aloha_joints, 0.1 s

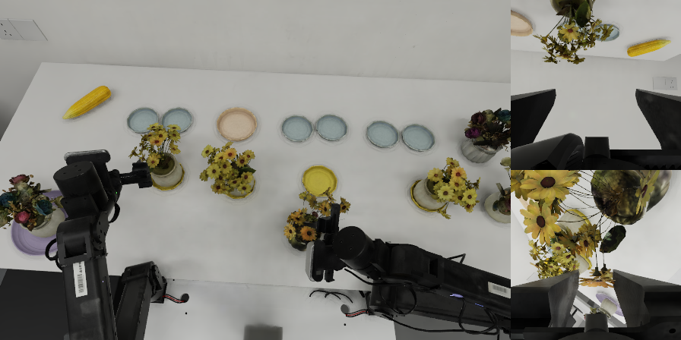R joints 76 45 48 -46 20 -35, 126 -88 186, 49 58 -65, -81 2 -59, 34. L joints 17 40 58 -50 5 3, 234 352 265, 83 16 -54, -19 98 0, 87. Camera -87 22 889, 46 2 -89, 5 -100 0
[0.296, 0.703, 1.010, -0.867, 0.087, 0.051, 0.99, 1.320, 0.780, 0.837, -0.811, 0.354, -0.610, 0.39]

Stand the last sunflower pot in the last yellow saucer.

[0.296, 0.703, 1.010, -0.867, 0.087, 0.051, 1.00, 1.275, 0.822, 0.949, -0.871, 0.361, -0.616, 0.00]
